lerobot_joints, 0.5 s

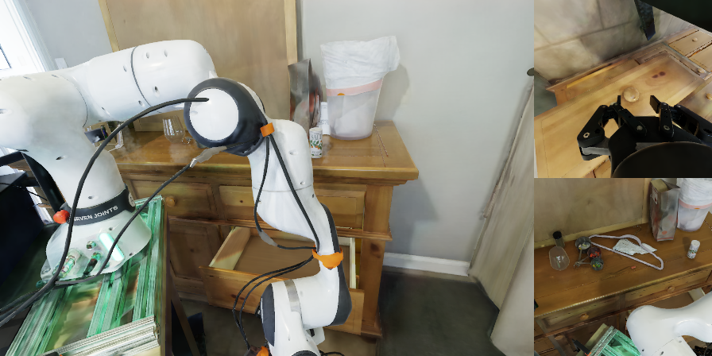R joints -22 82 -14 -98 75 116 -142, 332 -95 -363, 7 78 -62, -70 48 53, 66. Camera 218 -586 349, 24 86 -46, 94 -32 -10
{"j1.pos": -21.8, "j2.pos": 82.4, "j3.pos": -13.7, "j4.pos": -97.8, "j5.pos": 74.8, "j6.pos": 116.0, "j7.pos": -142.5, "grip.pos": 76}

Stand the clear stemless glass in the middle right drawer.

{"j1.pos": -21.3, "j2.pos": 82.7, "j3.pos": -13.8, "j4.pos": -97.4, "j5.pos": 74.8, "j6.pos": 116.1, "j7.pos": -142.1, "grip.pos": 75}
